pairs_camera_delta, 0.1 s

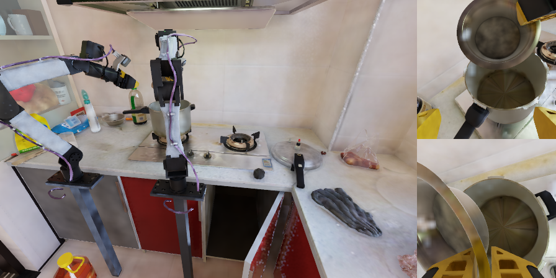R -180 -296 932, -11 36 92, 91 40 -5, 8. L -358 -274 873, 65 3 76, 66 48 -58, 78. Camera 542, 0 -88 -48

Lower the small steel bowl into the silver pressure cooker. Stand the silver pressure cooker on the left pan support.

R: position x=-15 y=+14 z=+23 rotation rx=-3.1 ry=+0.4 rz=-14.1 grip=-8 | L: position x=+19 y=+19 z=+17 rotation rx=-4.7 ry=+4.0 rz=-0.8 grip=+1
